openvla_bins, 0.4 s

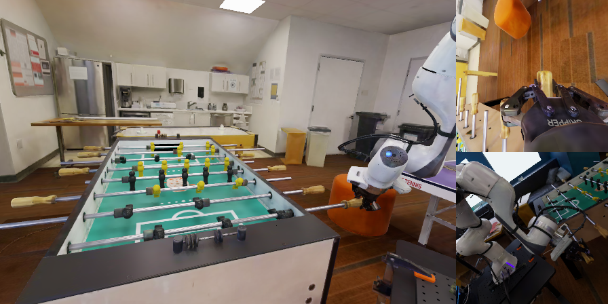R 555 213 913, 19 59 79, 23 75 -62, 37. Camera 481, 6 -97 -26

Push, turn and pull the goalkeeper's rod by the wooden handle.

128 129 127 127 129 128 223
